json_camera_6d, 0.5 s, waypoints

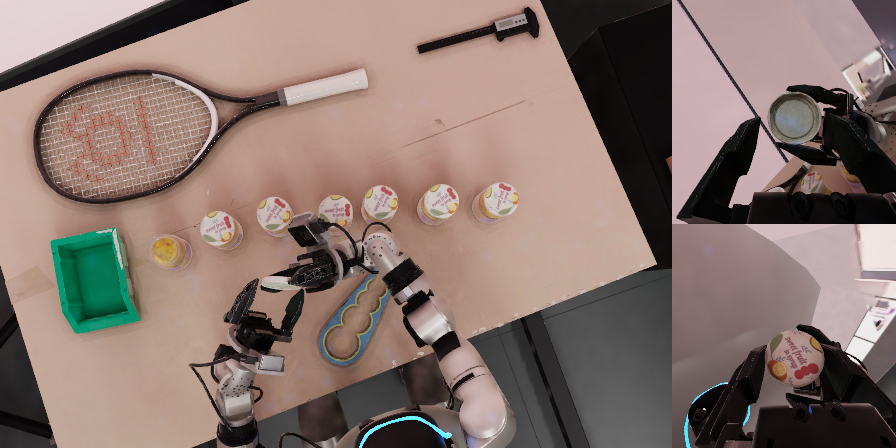R -82 88 1098, -66 19 -73, -71 19 68, 59. L -86 101 1101, 45 -80 -39, 82 20 54, 71. Camera 1392, 0 -10 -99
{"right": {"position": [-0.082, 0.088, 1.098], "rotation": [-0.266, -0.964, -0.012, -0.706, 0.186, 0.683], "gripper": 0.059}, "left": {"position": [-0.086, 0.101, 1.101], "rotation": [0.358, 0.564, -0.745, 0.816, 0.198, 0.543], "gripper": 0.071}}

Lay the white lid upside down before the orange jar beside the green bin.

{"right": {"position": [-0.082, 0.088, 1.098], "rotation": [-0.266, -0.964, -0.012, -0.707, 0.187, 0.682], "gripper": 0.044}, "left": {"position": [-0.077, 0.091, 1.098], "rotation": [0.356, 0.562, -0.746, 0.818, 0.198, 0.540], "gripper": 0.044}}
